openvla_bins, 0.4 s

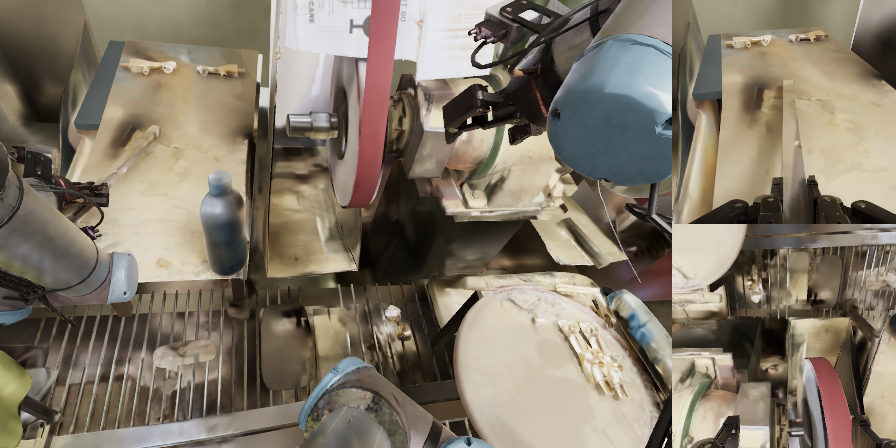R 187 -115 515, -21 16 96, -98 1 -21, 88. L -483 -71 794, -2 -20 98, 98 18 5, 21. Camera 722, 15 -62 -77

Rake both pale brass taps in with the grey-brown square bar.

128 128 128 128 128 128 255 131 114 117 128 128 128 0
